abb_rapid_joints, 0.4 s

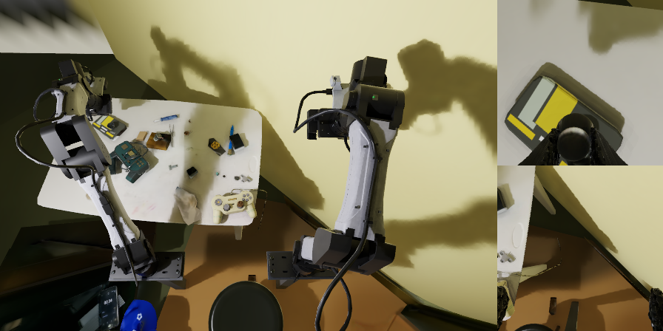R joints -12 77 99 -84 -7 -11, 278 -265 312, 47 3 -88, 1 -100 -3, 94. L joints 24 135 120 -48 7 19, 525 448 89, 45 8 -89, 8 -100 -5, 22. Camera -137 -45 862, 49 -3 -87, -1 -100 3
T_ROB_R: MoveAbsJ [-12.4,77.3,98.8,-84.2,-7.1,-11.0], vmax, fine, tool0;
T_ROB_R: g_MoveTo 94.0;
T_ROB_L: MoveAbsJ [24.2,135.2,120.2,-48.1,6.5,18.6], vmax, fine, tool0;
T_ROB_L: g_MoveTo 22.4;

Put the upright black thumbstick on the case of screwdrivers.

T_ROB_L: MoveAbsJ [28.6,143.4,130.9,-52.7,9.5,20.3], vmax, fine, tool0;
T_ROB_L: g_MoveTo 18.9;
